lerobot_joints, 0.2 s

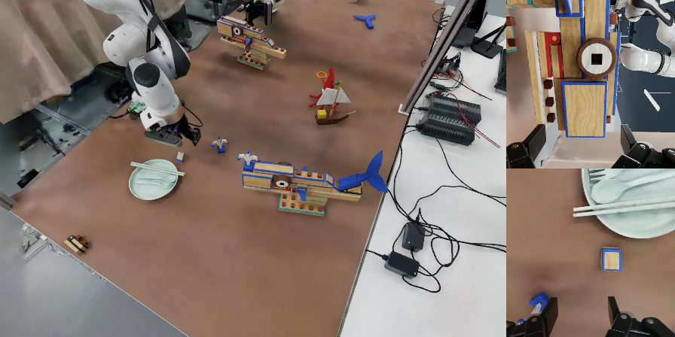R joints 2 -16 -39 -161 -3 140 46, 291 -689 112, -3 20 -98, -98 -19 -1, 60. L joints 1 28 -44 -169 -118 103 106, 48 105 145, -24 -97 -1, 1 -1 100, 84. Camera 838 -1160 901, -28 50 -82, 88 48 -1
{"right_j1.pos": 1.7, "right_j2.pos": -16.3, "right_j3.pos": -39.4, "right_j4.pos": -160.9, "right_j5.pos": -3.4, "right_j6.pos": 140.1, "right_j7.pos": 46.5, "right_grip.pos": 68, "left_j1.pos": 0.8, "left_j2.pos": 27.8, "left_j3.pos": -43.7, "left_j4.pos": -168.6, "left_j5.pos": -118.1, "left_j6.pos": 103.5, "left_j7.pos": 105.8, "left_grip.pos": 95}

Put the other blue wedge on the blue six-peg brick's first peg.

{"right_j1.pos": -0.7, "right_j2.pos": -16.4, "right_j3.pos": -40.6, "right_j4.pos": -162.5, "right_j5.pos": -6.1, "right_j6.pos": 142.0, "right_j7.pos": 45.6, "right_grip.pos": 68, "left_j1.pos": 0.8, "left_j2.pos": 27.8, "left_j3.pos": -43.7, "left_j4.pos": -168.6, "left_j5.pos": -118.1, "left_j6.pos": 103.5, "left_j7.pos": 105.8, "left_grip.pos": 95}
